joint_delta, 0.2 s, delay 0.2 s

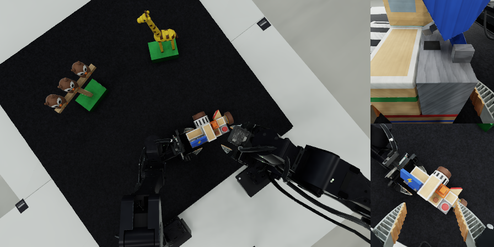R joints 29 51 58 -60 -1 0, 206 -156 252, 51 31 -81, 48 -88 -3, 60. L joints -31 126 46 42 65 34, 253 -67 32, -19 -94 -27, -98 19 3, 83. Camera 294 -49 833, 5 -3 -100, -57 -82 0

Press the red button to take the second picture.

R500500500500500500501 L538420493402524557501
